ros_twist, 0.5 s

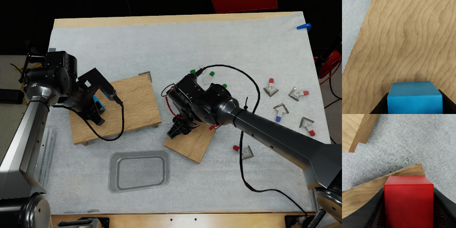R 290 20 77, 20 18 -96, 66 -75 0, 37. L 328 274 95, 17 -20 -96, -75 -66 0, 37. Camera 18 48 837, 36 2 -93, -1 -100 -2

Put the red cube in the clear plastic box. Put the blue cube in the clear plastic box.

right_twist: {linear: {x: -0.090, y: 0.073, z: 0.089}, angular: {x: 0.00, y: 0.03, z: -0.40}}
right_gripper: {position: 0.000}
left_twist: {linear: {x: 0.000, y: 0.001, z: 0.083}, angular: {x: 0.00, y: 0.00, z: 0.00}}
left_gripper: {position: 0.000}
